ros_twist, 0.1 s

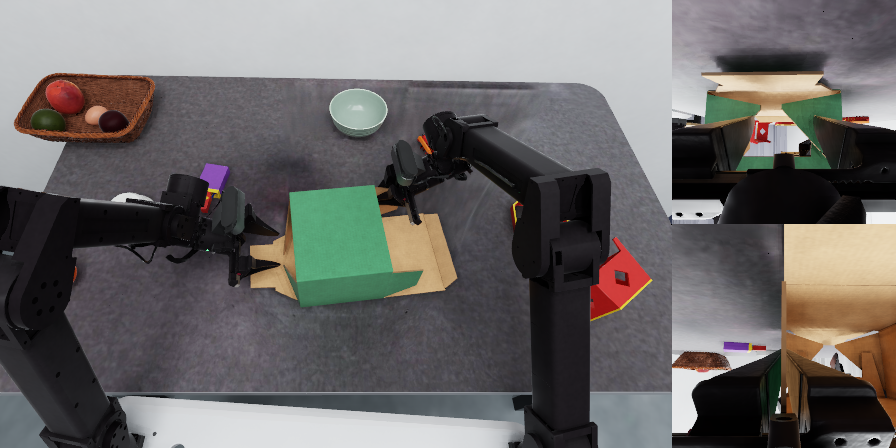R 438 -75 70, -11 78 -62, -99 -14 -1, 3. L 337 113 47, 10 -84 -54, 99 12 0, 64. Camera -18 5 717, 53 -1 -85, 2 -100 3

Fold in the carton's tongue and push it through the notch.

right_twist: {linear: {x: 0.000, y: 0.000, z: 0.000}, angular: {x: 0.00, y: 0.00, z: 0.00}}
right_gripper: {position: 0.000}
left_twist: {linear: {x: 0.004, y: 0.196, z: -0.061}, angular: {x: -0.17, y: 0.00, z: 0.02}}
left_gripper: {position: 0.040}
